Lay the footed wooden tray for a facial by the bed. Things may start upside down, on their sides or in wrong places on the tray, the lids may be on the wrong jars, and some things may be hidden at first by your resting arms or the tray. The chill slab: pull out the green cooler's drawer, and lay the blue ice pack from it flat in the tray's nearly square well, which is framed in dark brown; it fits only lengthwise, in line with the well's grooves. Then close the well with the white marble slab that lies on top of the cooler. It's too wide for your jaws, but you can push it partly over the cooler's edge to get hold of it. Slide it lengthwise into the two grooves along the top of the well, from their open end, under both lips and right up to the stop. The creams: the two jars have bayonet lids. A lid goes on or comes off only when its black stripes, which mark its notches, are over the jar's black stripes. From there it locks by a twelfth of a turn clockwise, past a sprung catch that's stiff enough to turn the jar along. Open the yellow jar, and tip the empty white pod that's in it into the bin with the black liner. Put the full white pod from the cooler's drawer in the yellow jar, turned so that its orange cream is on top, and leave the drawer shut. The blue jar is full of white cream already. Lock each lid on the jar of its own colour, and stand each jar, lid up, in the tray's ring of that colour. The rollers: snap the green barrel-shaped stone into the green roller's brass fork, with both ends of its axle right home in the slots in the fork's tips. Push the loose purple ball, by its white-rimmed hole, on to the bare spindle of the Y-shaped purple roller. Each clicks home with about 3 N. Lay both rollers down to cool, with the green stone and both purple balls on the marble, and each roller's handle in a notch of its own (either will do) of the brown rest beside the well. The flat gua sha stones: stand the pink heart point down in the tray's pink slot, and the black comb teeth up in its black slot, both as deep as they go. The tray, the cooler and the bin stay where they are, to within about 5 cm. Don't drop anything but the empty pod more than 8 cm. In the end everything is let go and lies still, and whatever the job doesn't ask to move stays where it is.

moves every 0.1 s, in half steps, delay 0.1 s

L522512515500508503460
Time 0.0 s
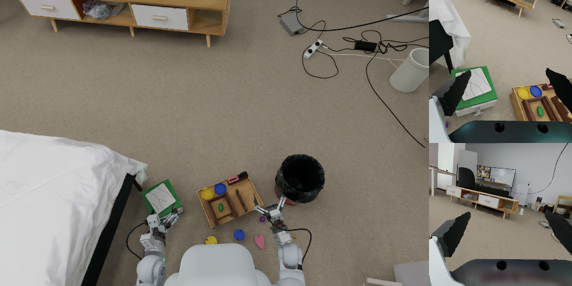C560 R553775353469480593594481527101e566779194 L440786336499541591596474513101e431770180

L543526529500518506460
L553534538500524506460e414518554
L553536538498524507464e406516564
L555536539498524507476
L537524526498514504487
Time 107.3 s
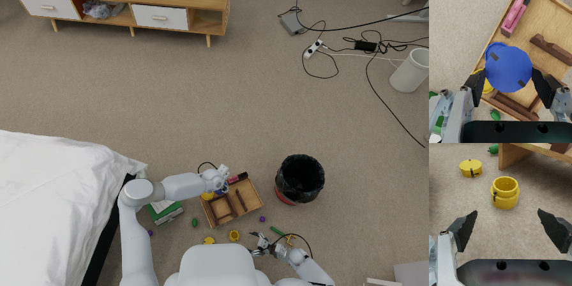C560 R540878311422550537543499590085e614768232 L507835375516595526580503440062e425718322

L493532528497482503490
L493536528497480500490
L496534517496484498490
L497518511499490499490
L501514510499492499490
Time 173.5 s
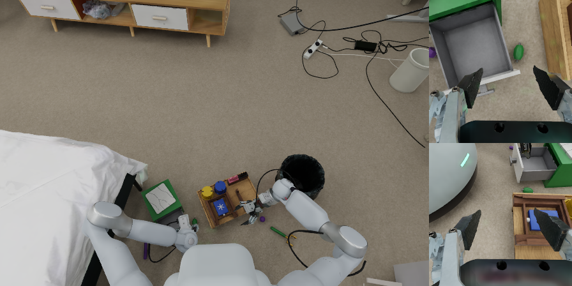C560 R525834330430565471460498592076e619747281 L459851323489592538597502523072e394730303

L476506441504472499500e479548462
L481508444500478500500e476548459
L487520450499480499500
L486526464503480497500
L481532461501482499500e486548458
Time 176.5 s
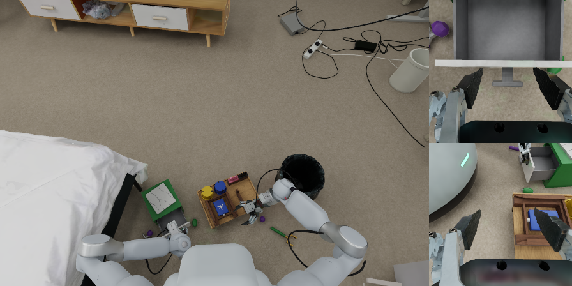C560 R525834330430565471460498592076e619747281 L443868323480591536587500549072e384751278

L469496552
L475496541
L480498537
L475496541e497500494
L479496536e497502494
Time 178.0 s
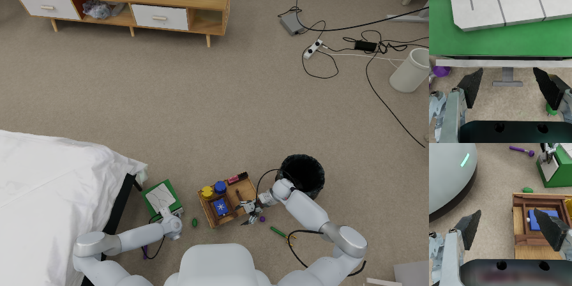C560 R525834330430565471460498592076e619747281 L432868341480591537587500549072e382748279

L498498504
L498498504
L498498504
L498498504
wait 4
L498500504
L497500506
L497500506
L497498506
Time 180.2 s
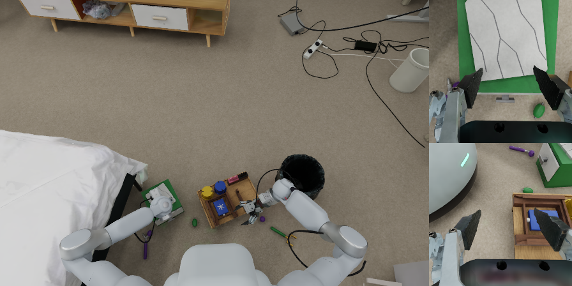C560 R525834330430565471460498592076e619747281 L425849355482593532587500549072e377739278

L465496562496500498500
L463500563494500497500
L460502560494498497500
L462506559496498498500e522516521
L466510552494500500500e523518519
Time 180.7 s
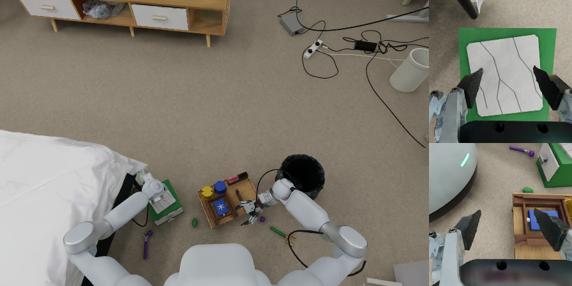C560 R525834330430565471460498592076e619747281 L415848372485595528587500549072e380738284

L473512541494500497500
L476512533
L482506522497498500500
L489506515
L492506515
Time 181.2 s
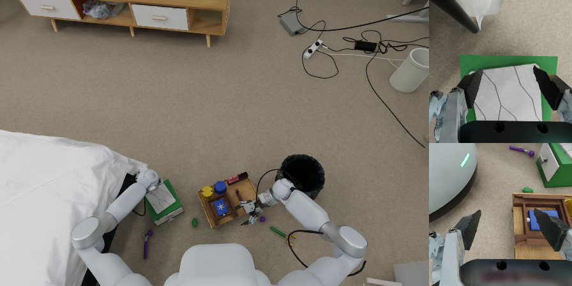C560 R525834330430565471460498592076e619747281 L409849382486596525587500550072e385740289

L492506515496500498500
L494506511
L494504511
L495506510
L497506511e509488516
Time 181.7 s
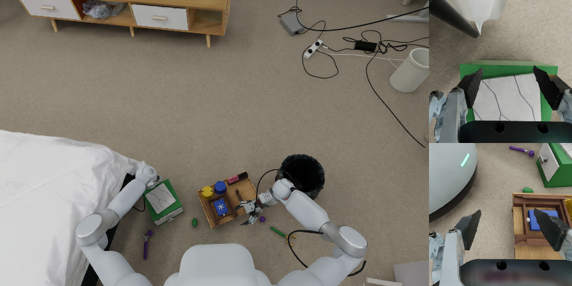C560 R525834330430565471460498592076e619747281 L407850385486596523587500550072e387740291

L497504508e506486516
L496504501
L502504496
L505506493
L506504495
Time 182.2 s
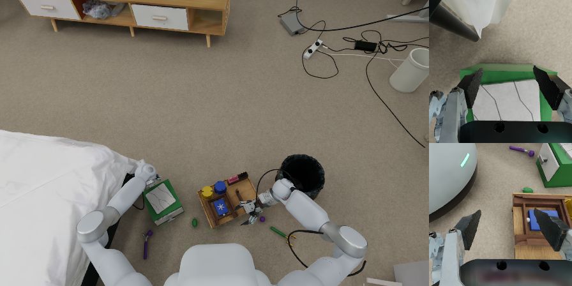C560 R525834330430565471460498592076e619747281 L405850387486596523586500550072e388739294

L506504495
L504504496
L503504497
hold
hold
hold
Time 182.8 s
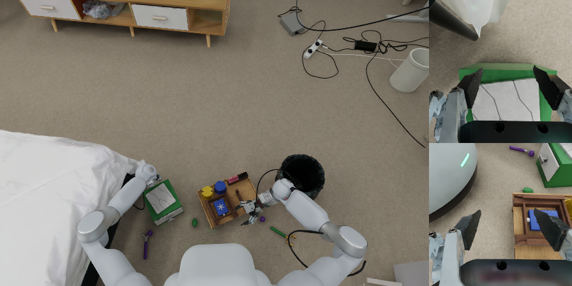C560 R525834330430565471460498592076e619747281 L406851387486596523587500550072e388739294

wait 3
L501514499
L503530497
L500540494
L499538496
L504522483
L513508469
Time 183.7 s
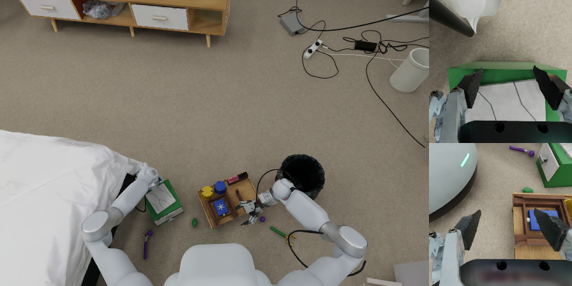C560 R525834330430565471460498592076e619747281 L407857386487596523587500550072e391742295

L520504457
L526504454
L529504455
L528502453
L525502456
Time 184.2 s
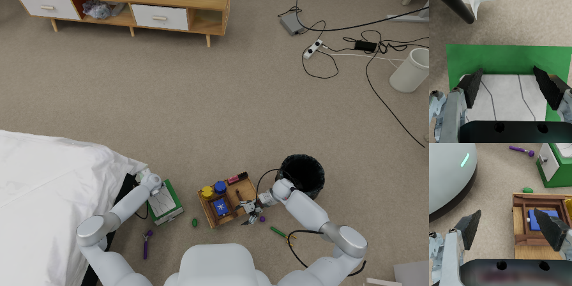C560 R525834330430565471460498592076e619747281 L412858377486596524586500550073e386742290

L521502464
L518502470
L509502481
L506502483
L506502483
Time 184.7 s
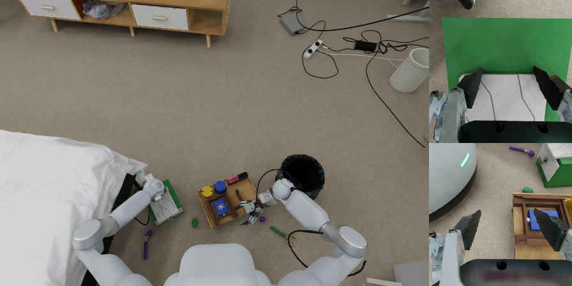C560 R525834330430565471460498592076e619747281 L416858371487596523587500550073e384742287

L508502482
L508502482
L508502482
L506502483
L503502489
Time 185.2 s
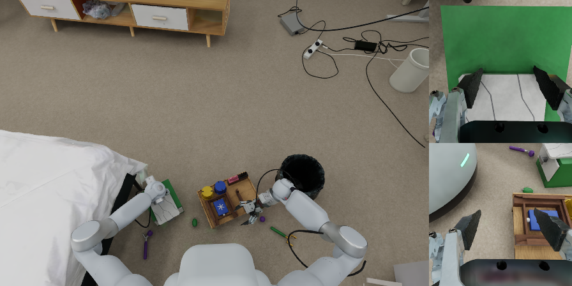C560 R525834330430565471460498592076e619747281 L418858368487596523587500550073e383742286

L499502493
L497502494
L499502496
L499502496
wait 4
L499474499499500499460
L496444498500500497460
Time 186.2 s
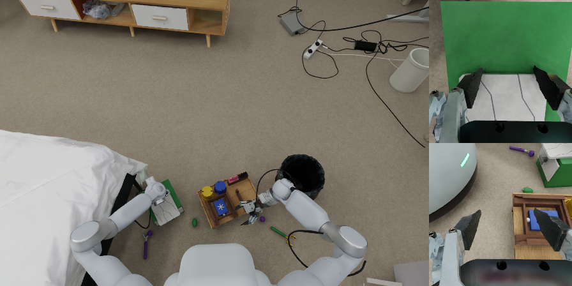C560 R525834330430565471460498592076e619747281 L418858366487597523587500550068e382741284

L499436484512496489465
L507442469521492481484
L508464452516494482494
L515472448519494480500
L518472446525492477500
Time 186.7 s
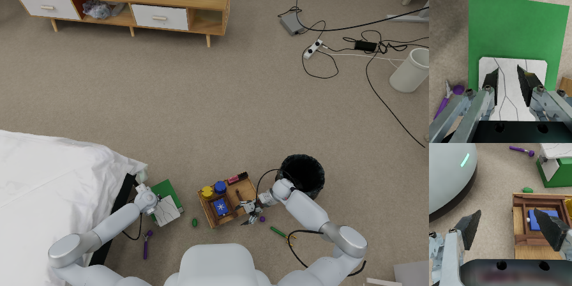C560 R525834330430565471460498592076e619747281 L417847357496595532583486554028e371734271

L506482454516494485500e471484429
L515486457518494484500e479484435
L517482460527490476500
L509492438525488477500
L514496441525488477500
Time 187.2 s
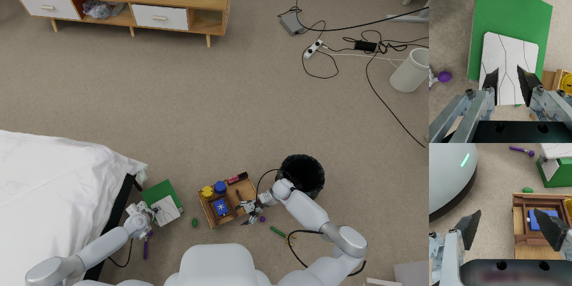C560 R525834330430565471460498592076e619747281 L419844345509586550573460556027e364727252

L518498446525490474500
L512502448525488474500
L509508451525488477500
L512512454525490477500
L506516462525488477500
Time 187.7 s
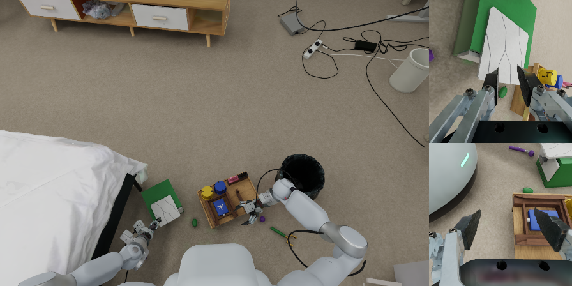C560 R525834330430565471460498592076e619747281 L423843333520570569557435550027e362723243

L504518466528488477500
L504520469528490477500
L501524472526490479500
L497524481526490479500e525576471
L498526486528492477500e533584462
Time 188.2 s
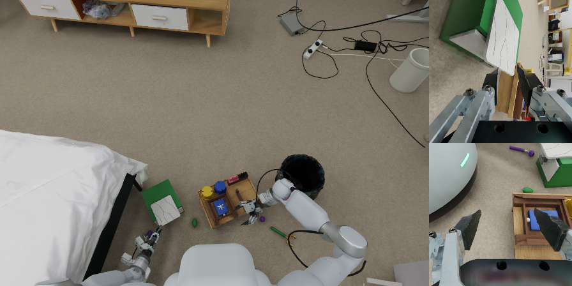C560 R525834330430565471460498592076e619747281 L426847323526543587532412534027e366737241

L489528494529492479500
L489532497529492479500
L484528506525494483500
L484524509519496485500e547566474
L484516515516498491500e542554472
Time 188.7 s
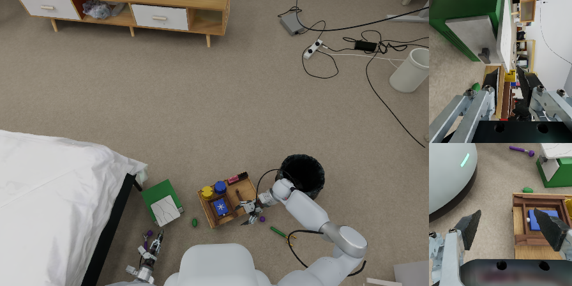C560 R525834330430565471460498592076e619747281 L427853321528516595511402514027e376757235

L485514513515496492500
L484510515512498492500
L487508515512502492500
L484504518513502494500
L486502518510500496500e529528490
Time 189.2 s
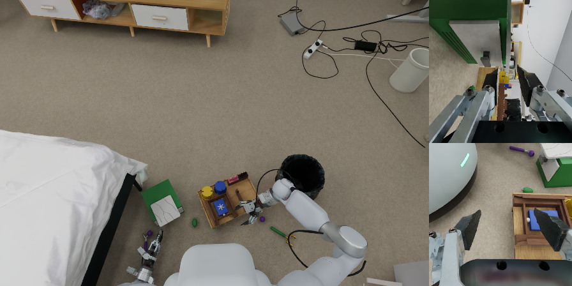C560 R525834330430565471460498592076e619747281 L425857322528504596501400504027e385767231

L491498514e516514485
L490496509
L495496507
L498496507
L498496507
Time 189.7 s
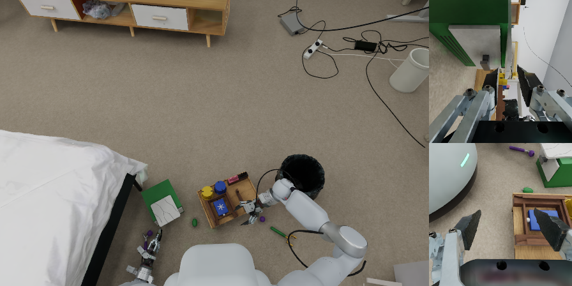C560 R525834330430565471460498592076e619747281 L424857323528501596500400501027e388770230

L500496506
L498496504
L500498503
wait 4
L508498515
L513498526
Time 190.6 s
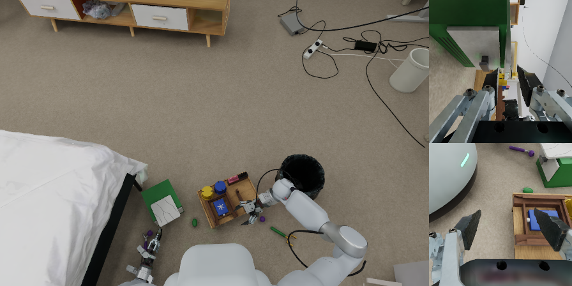C560 R525834330430565471460498592076e619747281 L424857324528500596500400500027e388771230

L517496531500502500500
L513498520
L509500516
L508502512e509508492
L506500513e509508492
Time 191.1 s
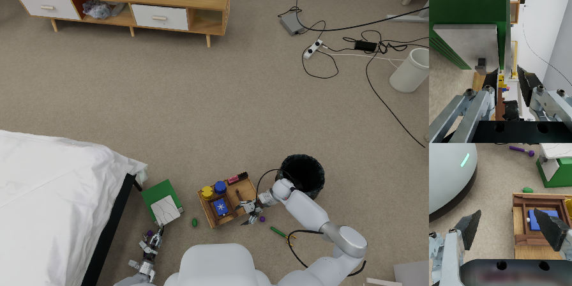C560 R525834330430565471460498592076e619747281 L427857330529500596500400500027e389771232

L499502511
L505502512
L506502513
L502500509
hold
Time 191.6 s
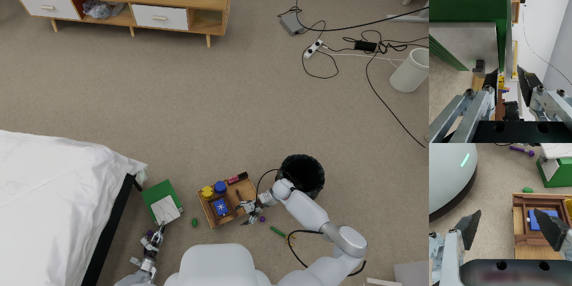C560 R525834330430565471460498592076e619747281 L428856333529500596500400500027e390772232

hold
hold
R500500500500500500460 L500502500500500500472
R500500500500500500460 L500502500500500500472
R500500500500500500465 L500500500500500500483
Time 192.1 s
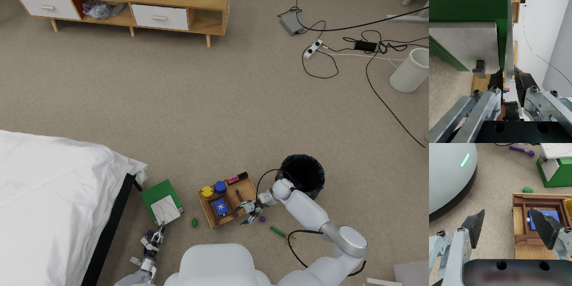C560 R525834330430565471460498592066e619747281 L428857333529500596500400500017e390772232

R500500500500500500484 L500502500500500500494
R500500500500500500494 L500502500500500500494
L500502500500500500494
hold
hold
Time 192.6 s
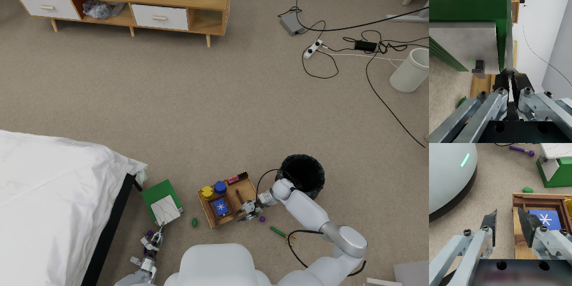C560 R525834330430565471460498592031e619748281 L428857333529500596500400500007e390772232

hold
R493498501493506504500 L501486499
R487496501485512508500 L503472500
R483498502477518510500 L508458500500502497494
R476496503474522513500 L515450505
R474496504472524514500 L528448510502504496494
R476496503471524513500 L541448512500506497494
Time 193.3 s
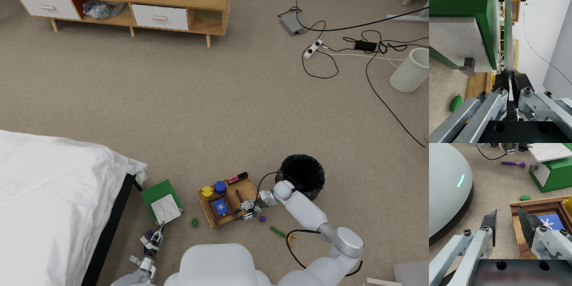C560 R520832331420553472473511596031e617751281 L429851334530502595500400502007e385767231

R476496503471524513500 L549448512500506497494
R476496503471524516500 L555446512502508496494e488484490
R477498502470524514500e495512494 L557448513502508496494e492488491
R477498502471524513500e496510493 L549448515503506497494
R476498500473524511500 L550448514503506497494
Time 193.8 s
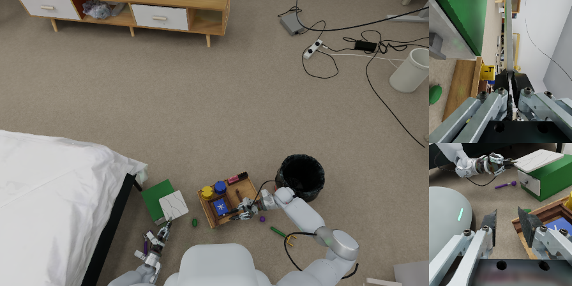C560 R514829332410537478490531594031e615755279 L440842336535504593499400504007e381763230

R475498499471524513500 L553448517506506497494
R472496499471524516500 L555446515506508497494
R472494502471524516500 L553448517504508499494
R474496502470522514500 L552448515504506499494
R474494502472522514500 L552448515504506499494
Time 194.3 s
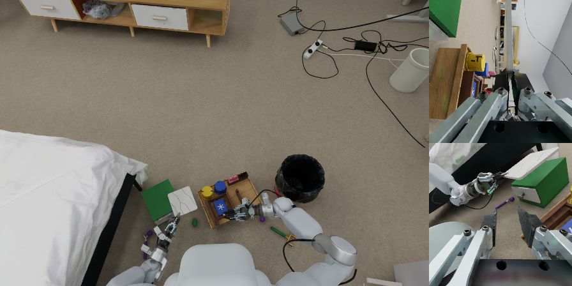C560 R507828333402519493505557582031e614760274 L453832340541503591500400503007e379761232

R472494502472524514500 L548452514504506499494
R472494499471524516500 L542456513506504500494e503504497
R472492499471524516500 L536460510506504500494e506506495
R472492499471524516500 L532462509506504497494
R470492497472522514500 L517474506
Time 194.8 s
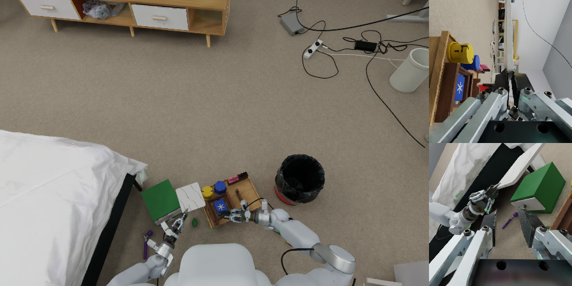C560 R501826335401507512513577563031e613765266 L464824342545502589501400502007e379761232

R470492497472522514500 L507482505
R470490500471522516500 L503488503
R472492499471522516500 L503488503
R472490499472524517500 L503488503
R472490499472524517500 L503488503
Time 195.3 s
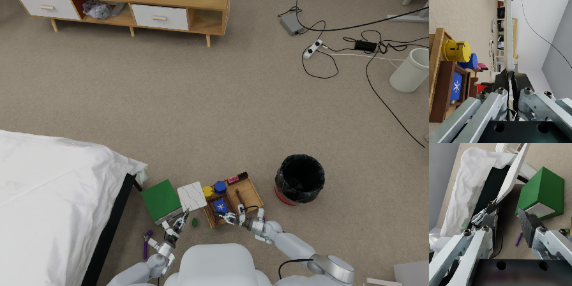C560 R495824337405500532513592538031e612769258 L465823342546501589501400501007e379761232

R469490499471522516500 L503488503
R473488500475522514500 L501492501
R482490498485514511500 L501496501
R483494496485510508500
R486494505485514508500
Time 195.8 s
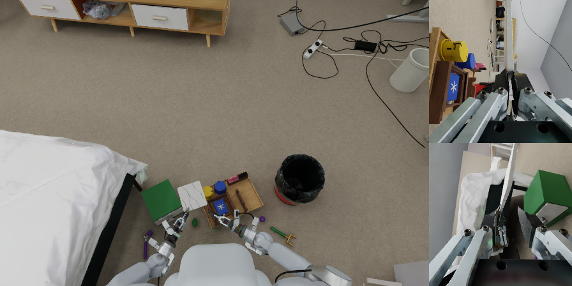C560 R489823337413498549507598516031e610773250 L465822343546500589500400500007e379761233

R482490501485514511500
R486494497488510508500
R489494502487510506500
R487494504485512508500
R487492501490508507500
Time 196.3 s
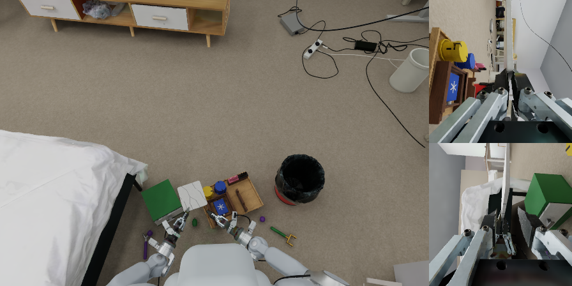C560 R487822338419500558502600503031e608775246 L465822343546500589500400500007e379761233

R493496498497504503500
hold
hold
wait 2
R484500512
R472502523
